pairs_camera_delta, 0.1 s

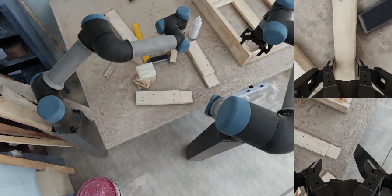R 507 -241 998, -2 39 92, 72 64 -26, 85. L 188 -346 1352, -3 39 92, -98 -17 5, 38. Camera 1135, 2 -39 -92

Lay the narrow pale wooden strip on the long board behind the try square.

R: position x=+0 y=+0 z=+0 | L: position x=+2 y=-10 z=-21 rotation rx=+0.2 ry=+0.3 rz=-0.1 grip=-38
